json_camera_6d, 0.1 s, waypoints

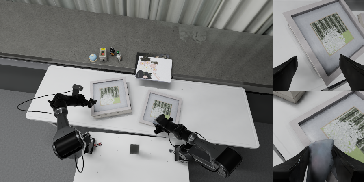R 138 207 968, -42 -10 90, 79 -54 30, 39. L -298 57 918, 35 0 94, 91 22 -34, 85. Camera 1001, 2 -46 -89
{"right": {"position": [0.138, 0.207, 0.968], "rotation": [-0.454, -0.839, -0.301, 0.788, -0.536, 0.304], "gripper": 0.039}, "left": {"position": [-0.298, 0.057, 0.918], "rotation": [0.210, -0.975, -0.079, 0.912, 0.224, -0.342], "gripper": 0.085}}

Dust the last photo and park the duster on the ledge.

{"right": {"position": [0.161, 0.126, 0.955], "rotation": [-0.383, -0.890, -0.247, 0.873, -0.436, 0.218], "gripper": 0.000}, "left": {"position": [-0.298, 0.057, 0.918], "rotation": [0.207, -0.976, -0.074, 0.912, 0.219, -0.346], "gripper": 0.085}}
